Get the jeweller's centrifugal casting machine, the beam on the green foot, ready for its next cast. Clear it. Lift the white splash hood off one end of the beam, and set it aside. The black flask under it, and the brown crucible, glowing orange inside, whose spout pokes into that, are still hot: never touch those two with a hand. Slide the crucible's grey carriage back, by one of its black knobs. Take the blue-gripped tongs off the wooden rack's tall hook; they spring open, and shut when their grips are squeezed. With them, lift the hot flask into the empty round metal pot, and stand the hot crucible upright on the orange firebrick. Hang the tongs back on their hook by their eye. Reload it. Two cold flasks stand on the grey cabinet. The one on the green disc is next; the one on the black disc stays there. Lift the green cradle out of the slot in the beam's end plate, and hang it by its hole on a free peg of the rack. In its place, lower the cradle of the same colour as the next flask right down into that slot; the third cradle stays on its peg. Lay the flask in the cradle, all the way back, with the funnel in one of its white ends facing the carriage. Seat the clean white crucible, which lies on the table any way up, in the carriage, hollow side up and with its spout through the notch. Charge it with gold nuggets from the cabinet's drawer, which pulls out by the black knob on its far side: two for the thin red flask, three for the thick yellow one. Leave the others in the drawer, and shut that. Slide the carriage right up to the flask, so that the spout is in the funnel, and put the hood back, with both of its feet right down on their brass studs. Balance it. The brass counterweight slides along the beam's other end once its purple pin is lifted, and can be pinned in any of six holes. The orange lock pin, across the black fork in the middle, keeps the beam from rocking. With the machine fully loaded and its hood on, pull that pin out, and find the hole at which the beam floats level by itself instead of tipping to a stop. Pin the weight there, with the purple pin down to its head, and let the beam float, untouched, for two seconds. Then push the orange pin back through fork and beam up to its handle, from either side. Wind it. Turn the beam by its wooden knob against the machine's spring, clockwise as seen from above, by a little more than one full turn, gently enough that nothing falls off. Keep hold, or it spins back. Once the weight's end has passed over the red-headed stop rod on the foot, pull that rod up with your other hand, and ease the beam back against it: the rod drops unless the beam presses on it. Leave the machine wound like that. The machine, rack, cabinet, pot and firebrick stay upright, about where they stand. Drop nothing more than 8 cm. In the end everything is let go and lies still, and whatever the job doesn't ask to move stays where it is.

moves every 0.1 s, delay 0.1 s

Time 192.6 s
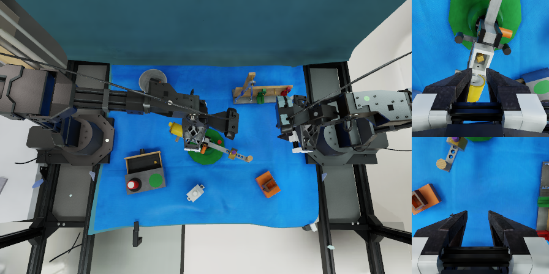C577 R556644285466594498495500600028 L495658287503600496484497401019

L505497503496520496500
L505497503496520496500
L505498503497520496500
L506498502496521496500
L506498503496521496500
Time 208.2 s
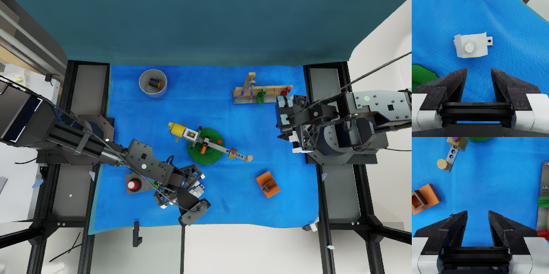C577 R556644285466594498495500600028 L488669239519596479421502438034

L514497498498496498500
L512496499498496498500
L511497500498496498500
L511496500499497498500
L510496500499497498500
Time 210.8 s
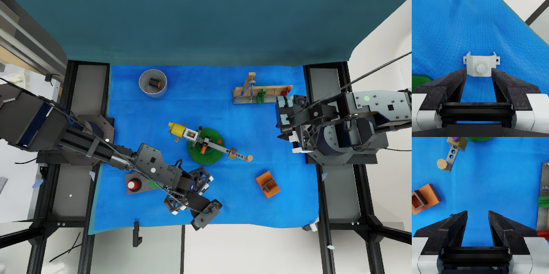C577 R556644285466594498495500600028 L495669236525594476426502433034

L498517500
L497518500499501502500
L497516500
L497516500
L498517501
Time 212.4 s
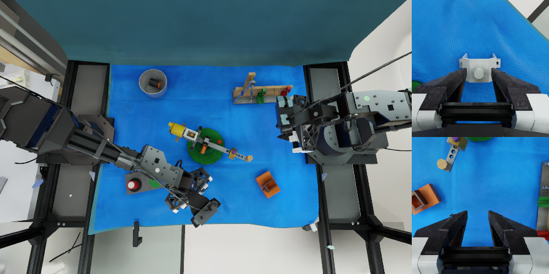C577 R556644285466594498495500600028 L494676236523594475425501433034

hold
hold
L500500501500500500472
L501499501500500500472
L500500500500500500484
L501499500500500500495
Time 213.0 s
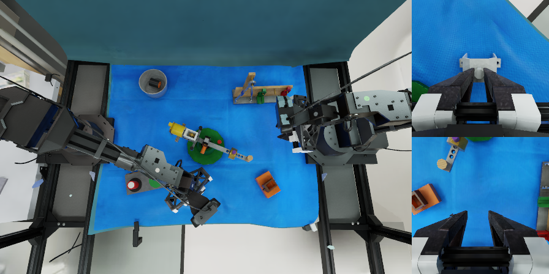C577 R556644285466594498495500600028 L494676236523594475425501434012

L501499500500500500495
L500500500500500500495
L500481504500499500490
L498463509500498500490
L496450524500494498490
L496446536499491496490
L493449545499489497490
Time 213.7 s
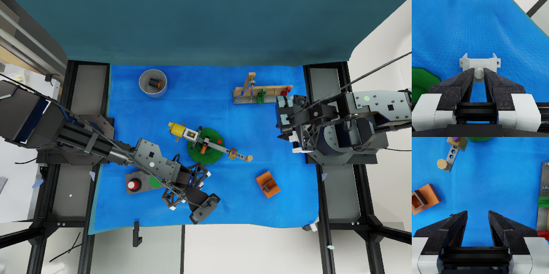C577 R556644285466594498495500600028 L493664243524594476429500430012

L490454549499489498490
L488456548500489498490
L488456546500489499490
L487458547500489499490
L488458547499489499490
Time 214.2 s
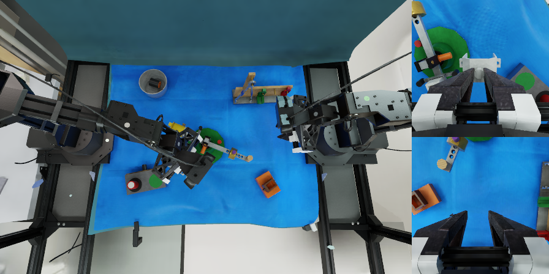C577 R556644285466594498495500600028 L488647264527594480442500419012

L490467545499489498490
L492478542500490497490
L493487535500492498490
L494493523500495499490
L495502516500496499490
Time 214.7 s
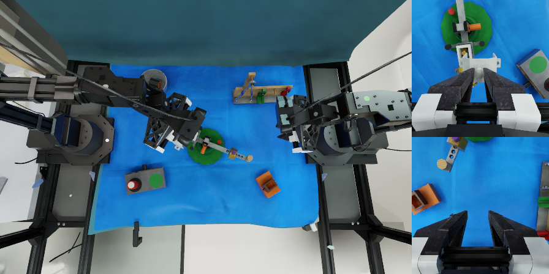C577 R556644285466594498495500600028 L484638281532594484454501411012

L495508514500497499490
L496509513500497499490
L497508512500497499490
L497507509499497499490
L498505507
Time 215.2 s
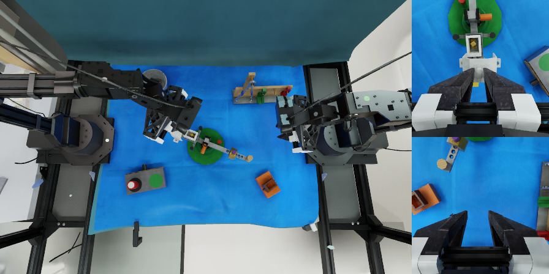C577 R556644285466594498495500600028 L482641287533593486458501409012

L498504506
L498503505500499499490
L499504506
L499504506500498499490
L499503504
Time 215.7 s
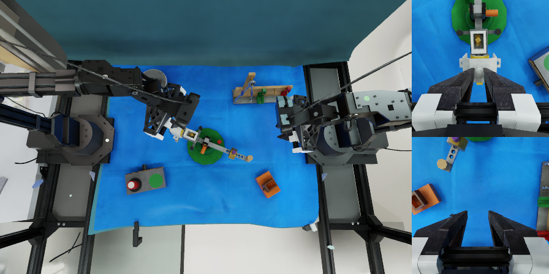C577 R556644285466594498495500600028 L482644291533593486461501408012

hold
hold
L500498499
hold
hold
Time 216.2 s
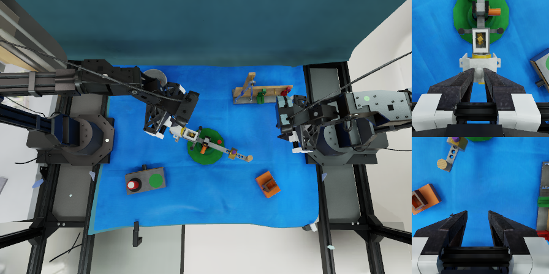C577 R556644285466594498495500600028 L481644291534593487462501408012

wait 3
L499507500
L498514500
L498516500
L499511500
L499509500
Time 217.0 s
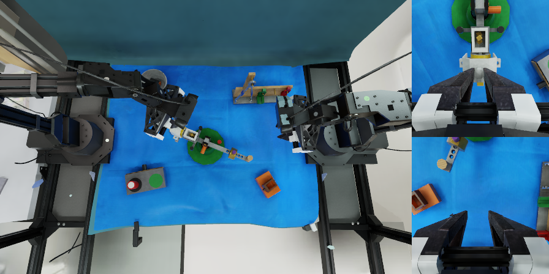C577 R556644285466594498495500600028 L481648291534593487462501408012

L499509500
L499510500
L499510500
L499511500
L499511500
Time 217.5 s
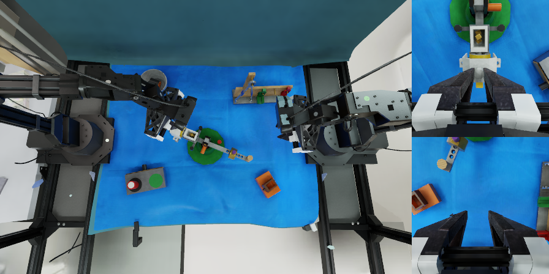C577 R556644285466594498495500600028 L480651291535593487462501408012

L500508500
L500505501
L500504500
L500504500
L500504500
L500504501
L501503501
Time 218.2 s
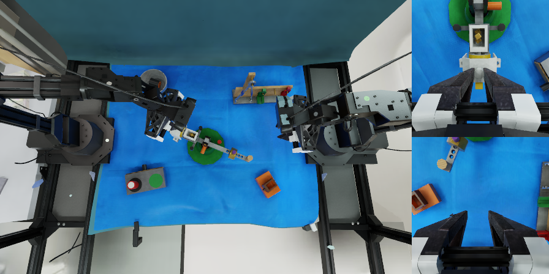C577 R556644285466594498495500600028 L480653291535593487462501408012

L500502500
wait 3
L500502501
L500502502
L500501502
hold
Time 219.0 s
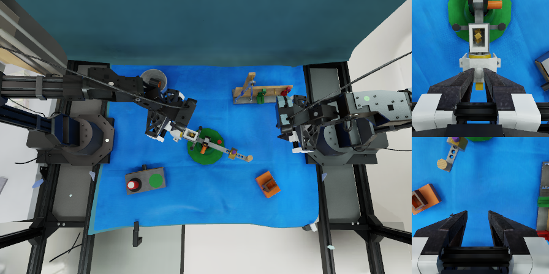C577 R556644285466594498495500600028 L480654291534593486461501408012

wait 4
L500503500
L501505501
L501505500
L500507500
L500508499
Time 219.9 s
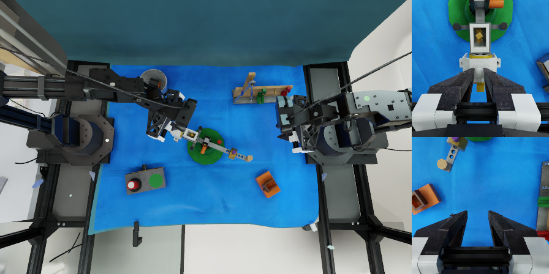C577 R556644285466594498495500600028 L480656291534593487461501408012

L500506499
L500506499
L500507499
L500506499
L501503500
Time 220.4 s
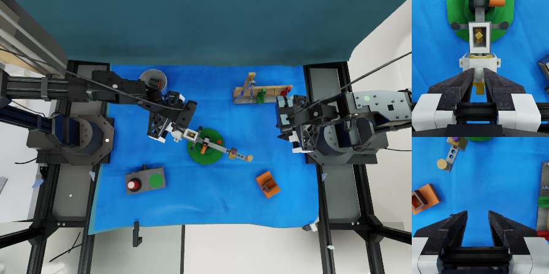C577 R556644285466594498495500600028 L480658291534593487462501408012

L500502500
hold
L500502499
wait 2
L500501500500499501517
L500501499500499501517
L500501499500499500512
hold
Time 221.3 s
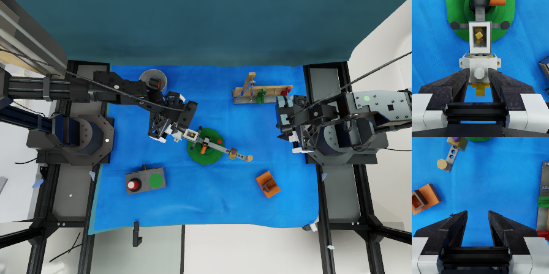C577 R556644285466594498495500600028 L480659292534593487462501407027

hold
L500498499
hold
L501477499
L500457499
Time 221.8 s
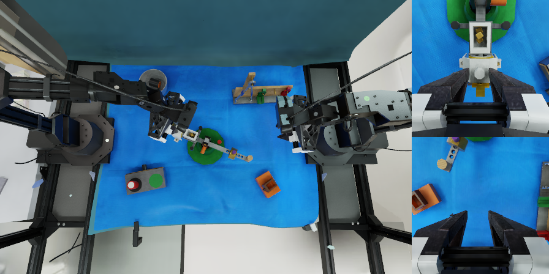C577 R556644285466594498495500600028 L480659292534593487463500407027

L506457496501492498500
L510468493503485496500
L513484490504482496500
L514489489504481495500
L514493491504480495500
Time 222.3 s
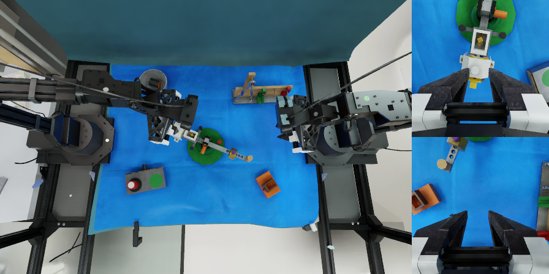C577 R556644285466594498495500600028 L482648288537593497486503401027

L515494491505480495500
L515496491505480496500
L515496491505480496500
L514496491505480496500
L514496491505481496500
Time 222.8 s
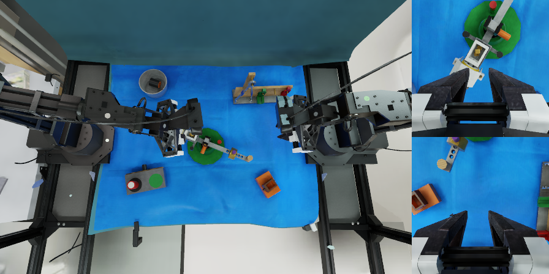C577 R556644285466594498495500600028 L487647284539591516521508403027

L514497492506481497500
L514497492506480497500
L514496492506480497500
L514496492505480497500
L514496492505479497500
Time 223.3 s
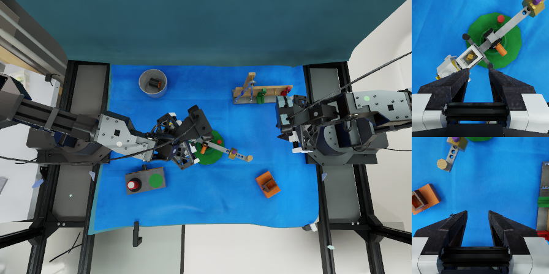C577 R556644285466594498495500600028 L492647279534588533552512416027

L513496492505479497500
L512498492505479497500
L512500492505479497500
L513503492506479497500
L513505492506479496500
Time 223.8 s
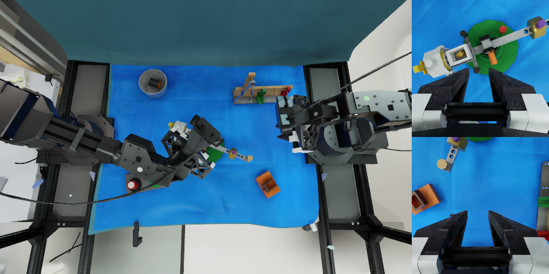C577 R556644285466594498495500600028 L496649275525585547576513436027

L511516492505480497500
L510524493504483497500
L508521495504488498500
L505518499503494498500
L504516501502497498500
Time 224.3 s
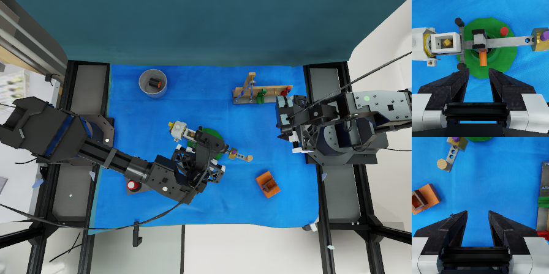C577 R556644285466594498495500600028 L499658271513582556590513459027

L503515502
L501515503
L500511503
L500509503
L500507503
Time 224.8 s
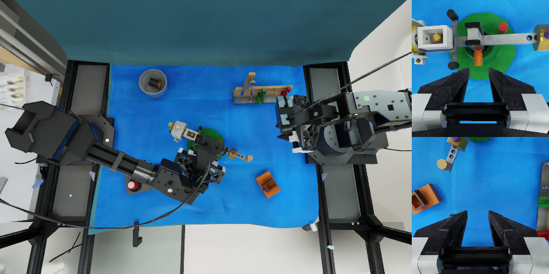C577 R556644285466594498495500600028 L500666271513582556591512461027

L500507503
L500506503
L500506503
L500503503
L499501503
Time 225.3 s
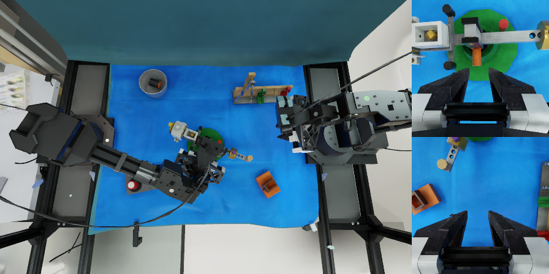C577 R556644285466594498495500600028 L500669271513582556591512461027

L499499503
L500498503
L500498503
L500498503
L499498502
